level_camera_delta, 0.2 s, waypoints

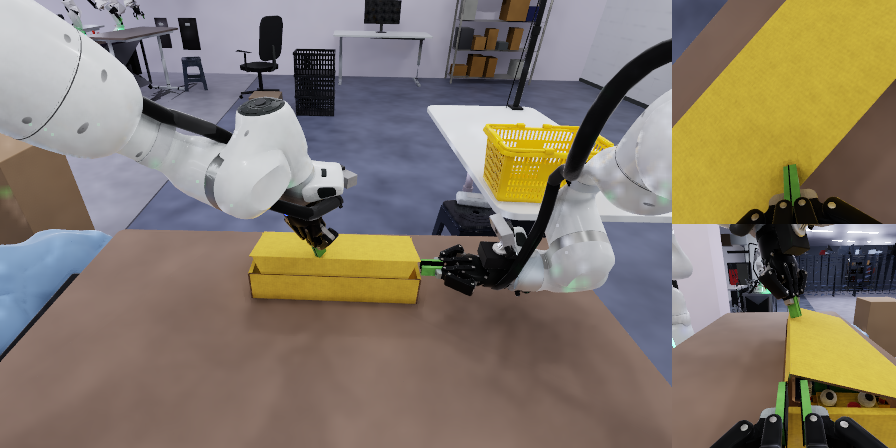R 199 500 617, -100 0 5, 5 -7 100, 14. L -28 469 632, 23 94 25, 75 0 -66, 0. Camera 595, 1 54 84, 100 -1 0

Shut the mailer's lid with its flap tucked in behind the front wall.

R516493493500498500536 L500500500500500500501
